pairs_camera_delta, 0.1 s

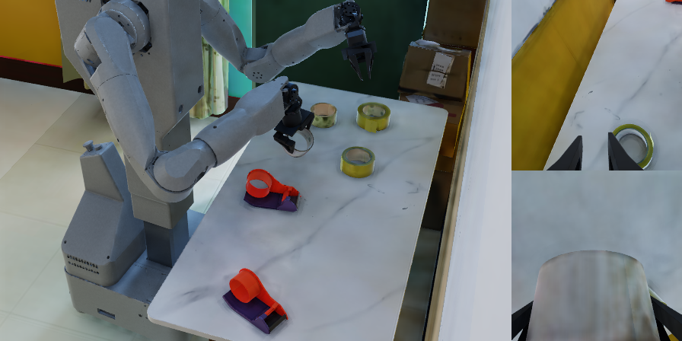R 128 -92 2216, 22 62 75, 58 -70 41, 84. L 321 -276 2146, 15 93 -33, -96 22 18, 20. Base. Head 0 54. Camera 1408, 0 -79 -62

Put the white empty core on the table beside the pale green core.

R: position x=+19 y=-12 z=+17 rotation rx=-4.5 ry=+0.4 rz=-5.5 grip=-11 | L: position x=+2 y=-4 z=+2 rotation rx=+0.4 ry=+0.4 rz=-0.3 grip=+2 | base forward=+0 left=+0 turn_left=+0.0
